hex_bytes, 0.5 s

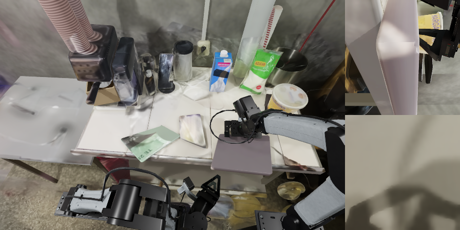R 262 691 399, 3 92 39, 100 0 -7, 98. L 131 700 186, 57 6 82, 5 -100 4, 76. Camera 868, -3 81 58, 100 4 0

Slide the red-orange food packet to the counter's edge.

7847F97CF8048157F30008008008008008008003CE
